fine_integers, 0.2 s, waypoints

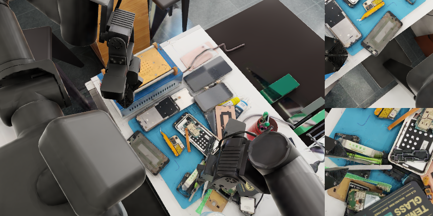R 283 -136 55, -14 -5 -99, 58 -81 -4, 18. L 195 177 163, -20 -15 -97, -79 61 7, 0. Camera 136 -122 791, 21 33 -92, 85 -53 0
28268,-13637,5477,29746,9646,-2346,1784,19513,17732,16338,12808,-25936,709,0

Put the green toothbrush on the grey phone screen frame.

28287,-14622,5570,29895,8812,-2542,1798,19597,18130,16548,12802,-25936,717,0
